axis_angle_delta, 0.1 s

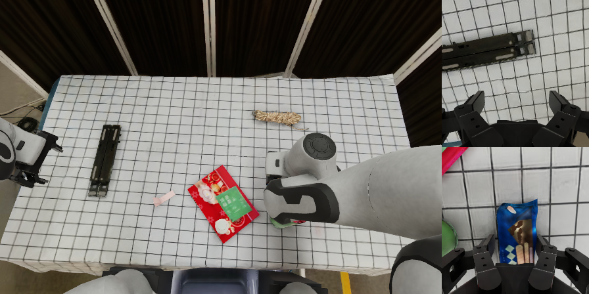R 370 -208 20, 0 1 -100, 100 -4 0, 54. L 336 478 166, 0 0 -100, -99 16 0, 85. Camera 160 -14 838, 36 3 -93, 7 -100 0

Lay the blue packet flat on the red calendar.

right position: 0.2 0.1 -0.2; rotation: -0.04 0.54 -0.84 0.7; gripper: 4.7
left position: 0.0 0.0 0.0; rotation: 0.00 0.41 -0.91 0.1; gripper: 8.5
